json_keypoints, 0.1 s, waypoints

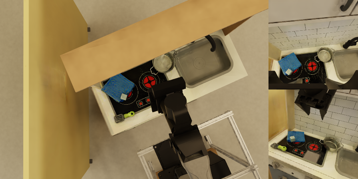R 341 -32 216, 73 -8 -68, -12 -99 -1, 56. Camera 346 70 1032, 5 -2 -100, -40 -92 0
{"arm": {"points": [253.7, -22.9, 297.8, 345.5, 5.6, 216.5, 336.6, -70.1, 215.6]}}

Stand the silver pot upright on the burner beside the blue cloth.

{"arm": {"points": [274.3, -46.4, 252.2, 363.8, -25.4, 167.0, 345.1, -95.1, 161.0]}}
